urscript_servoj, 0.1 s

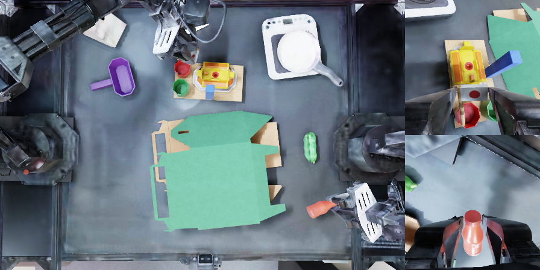R joints 80 -23 62 -32 55 -107, -147 -345 53, 9 41 -91, -88 -38 -26, 23. L joints 45 22 -5 -42 68 66, 237 31 139, -36 -53 -77, -93 22 28, 38. Camera 2 4 852, 4 1 -100, 0 -100 -1
servoj([1.3923, -0.3961, 1.0851, -0.5516, 0.9681, -1.8636]) # right
rq_move(160) # right
servoj([0.7860, 0.3910, -0.0804, -0.7359, 1.1919, 1.1539]) # left
rq_move(99) # left

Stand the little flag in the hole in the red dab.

rq_move(226) # right
servoj([0.8187, 0.3866, -0.0661, -0.9053, 1.2227, 1.3750]) # left
rq_move(144) # left
